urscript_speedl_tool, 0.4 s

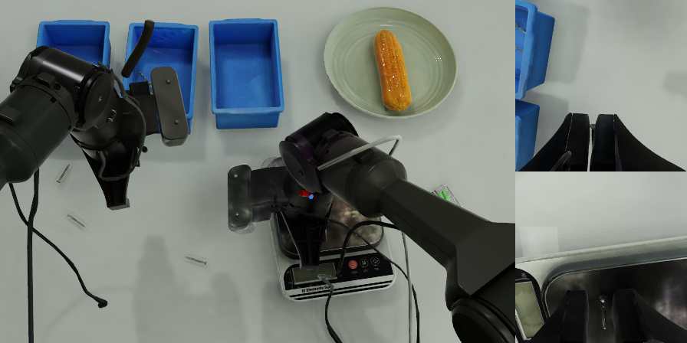R 85 808 301, 0 100 1, -4 -1 100, 14. L -126 732 358, 9 98 20, 18 18 -97, 2. Camera 856, 4 91 42, 100 -4 0

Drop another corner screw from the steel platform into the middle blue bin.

speedl(in_tool([-0.001, 0.000, 0.000, 0.00, -0.01, 0.00]), a=5) # right
rq_move(255) # right
speedl(in_tool([0.099, -0.218, 0.044, 0.23, 0.16, -0.44]), a=5) # left
rq_move(255) # left
